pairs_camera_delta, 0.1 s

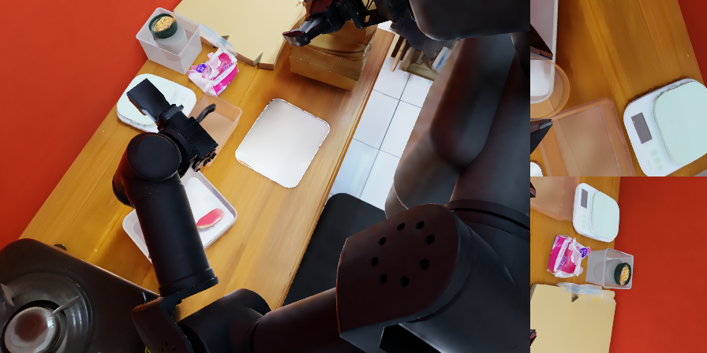R 49 -324 779, -77 -4 64, 33 -88 33, 107. L -175 -39 801, -25 13 96, 71 -64 28, 57. Camera 856, 0 -38 -93

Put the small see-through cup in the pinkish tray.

R: position x=+0 y=+0 z=+0 rotation rx=+0.1 ry=+0.0 rz=+0.1 | L: position x=+22 y=-49 z=+33 rotation rx=+0.2 ry=-3.6 rz=-11.0 grip=-1
